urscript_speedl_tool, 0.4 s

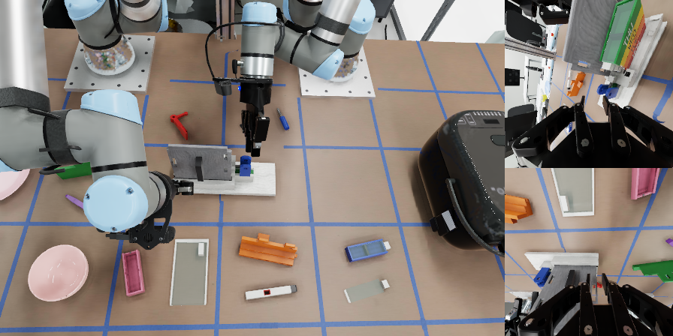R -146 686 318, 2 86 51, -100 3 0, 27. L 45 681 415, 0 71 -71, -26 68 68, 40. Camera 823, 6 88 47, 100 -7 0

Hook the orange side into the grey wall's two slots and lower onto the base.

speedl(in_tool([0.000, 0.002, 0.001, 0.01, 0.00, 0.00]), a=5) # right
rq_move(175) # right
speedl(in_tool([-0.011, -0.127, 0.162, -0.44, -0.23, -1.26]), a=5) # left
rq_move(115) # left
